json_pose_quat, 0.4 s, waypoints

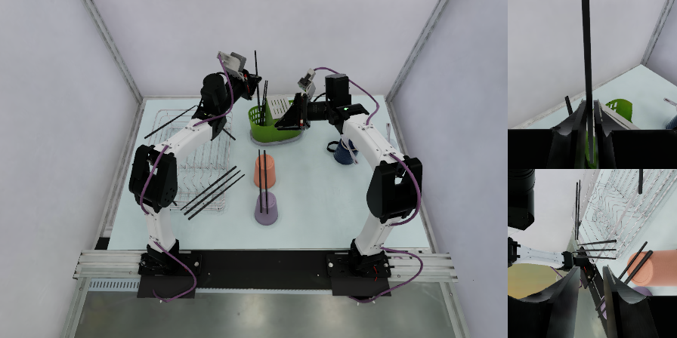R 377 -52 272, 19 94 -28, 39 -34 -86, 23. L 531 20 324, 78 -61 11, -62 -78 10, 5. Camera -188 7 960, 50 3 -86, 1 -100 -2
{"right": {"position": [0.377, -0.052, 0.272], "rotation": [0.565, -0.794, -0.105, -0.197], "gripper": 0.023}, "left": {"position": [0.531, 0.020, 0.324], "rotation": [0.277, 0.641, -0.187, 0.691], "gripper": 0.005}}

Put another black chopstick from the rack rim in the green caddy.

{"left": {"position": [0.545, 0.011, 0.236], "rotation": [0.268, 0.699, -0.190, 0.636], "gripper": 0.000}}
